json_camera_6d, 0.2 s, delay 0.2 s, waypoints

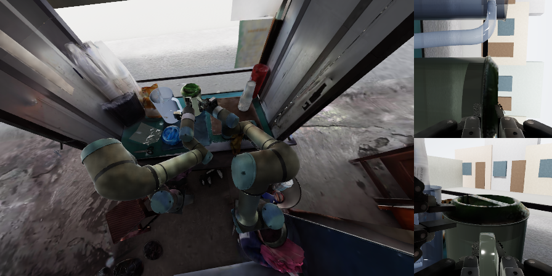R -51 -264 818, -65 -57 50, 74 -62 26, 19. L -114 -265 781, -2 -84 55, -6 -55 -84, 17. Camera 1654, -5 -44 -89
{"right": {"position": [-0.051, -0.264, 0.818], "rotation": [-0.169, -0.539, -0.825, 0.738, -0.624, 0.257], "gripper": 0.019}, "left": {"position": [-0.114, -0.265, 0.781], "rotation": [-0.998, 0.049, 0.036, -0.057, -0.545, -0.836], "gripper": 0.017}}

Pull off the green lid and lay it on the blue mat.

{"right": {"position": [-0.051, -0.261, 0.825], "rotation": [-0.166, -0.552, -0.817, 0.740, -0.617, 0.267], "gripper": 0.000}, "left": {"position": [-0.115, -0.267, 0.782], "rotation": [-0.998, 0.043, 0.040, -0.056, -0.551, -0.832], "gripper": 0.018}}
